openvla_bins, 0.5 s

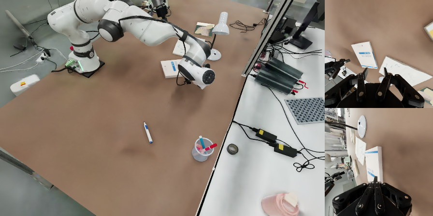R 147 -225 1150, -18 -23 96, 6 97 24, 0. L 43 -534 1254, 33 80 50, 1 -53 85, 58. Camera 862, 6 -59 -80

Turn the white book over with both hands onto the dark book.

128 128 128 128 127 128 1 136 143 132 113 67 101 203
